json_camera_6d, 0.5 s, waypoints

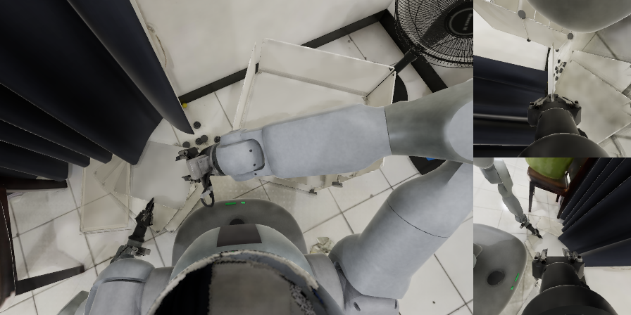R -165 33 708, -59 13 80, -34 -93 -10, 50. L -391 198 1123, 25 -88 42, 23 47 85, 6. Camera 1243, 0 -24 -97
{"right": {"position": [-0.165, 0.033, 0.708], "rotation": [-0.730, 0.331, -0.598, -0.344, -0.934, -0.098], "gripper": 0.050}, "left": {"position": [-0.391, 0.198, 1.123], "rotation": [0.942, 0.116, -0.314, 0.227, 0.470, 0.853], "gripper": 0.006}}

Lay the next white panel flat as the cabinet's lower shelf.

{"right": {"position": [-0.165, 0.033, 0.708], "rotation": [-0.729, 0.331, -0.600, -0.343, -0.934, -0.099], "gripper": 0.050}, "left": {"position": [-0.307, 0.116, 1.042], "rotation": [0.912, -0.053, -0.407, 0.359, 0.586, 0.727], "gripper": 0.000}}
